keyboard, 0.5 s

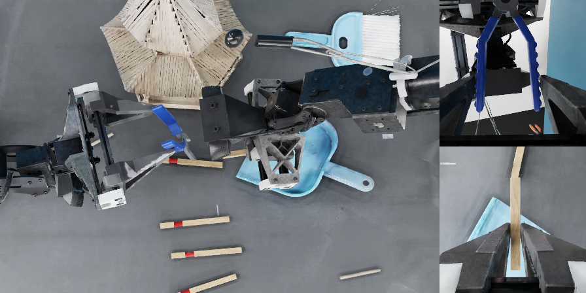R 39 734 204, -33 94 -5, -13 1 99, 7. L -83 606 192, 95 15 28, -28 -1 96, 53. Camera 809, -1 96 27, 100 1 0

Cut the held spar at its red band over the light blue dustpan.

R> a88 f43 s37 e7 j3 x7 L> a94 r2 s27 k1 e6 l1 x3
